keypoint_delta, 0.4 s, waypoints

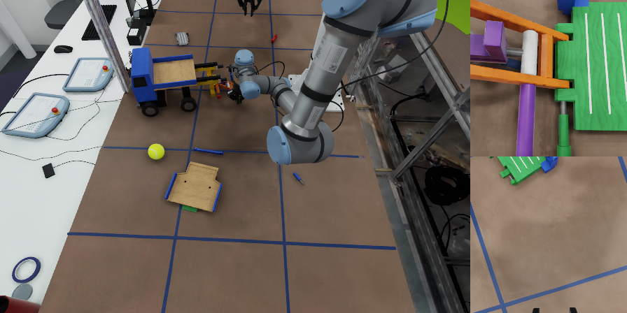R 72 757 1459, 0 100 0, -94 0 35, 32. L 19 983 1037, -5 98 21, 97 0 23, 13. Camera 998, 0 82 57, 100 0 0

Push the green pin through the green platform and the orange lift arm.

R500500501 L498499508489500495513500502
